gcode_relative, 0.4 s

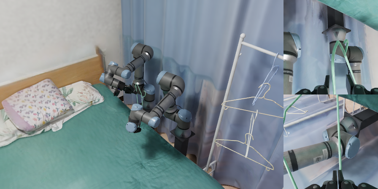R 286 -77 394, -66 62 -43, -1 -57 -82, 5. L 365 103 322, -71 -61 -37, 64 -77 3, 30. Camera 1254 1326 1598, -48 -65 -58, -81 59 0

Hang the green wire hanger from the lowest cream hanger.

T1 G91 G1 X0.0 Y0.0 Z0.0 A0.0 B0.0 C0.0 S0.0
T2 G91 G1 X-0.4 Y-0.8 Z-0.1 A0.0 B0.3 C-0.1 S0.0
